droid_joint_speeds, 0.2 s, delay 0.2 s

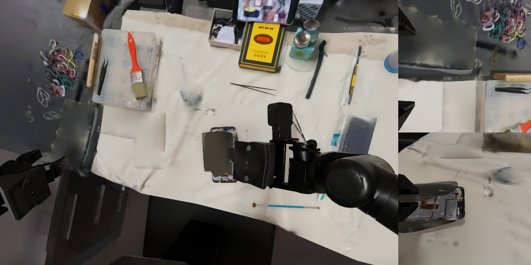R joints -73 -79 117 -126 -130 24 -9, 252 -145 60, 6 70 -72, -1 -72 -70, 9. L joints 66 55 62 -146 110 68 38, 243 353 141, 45 -7 -89, -16 -99 0, 83. Camera 303 -205 721, 1 23 -97, 0 -97 -23

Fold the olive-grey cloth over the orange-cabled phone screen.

[0.06, 0.04, 0.01, 0.09, 0.03, -0.02, 0.13, 1.00, 0.00, 0.00, 0.00, 0.00, 0.00, 0.00, 0.00, 0.21]
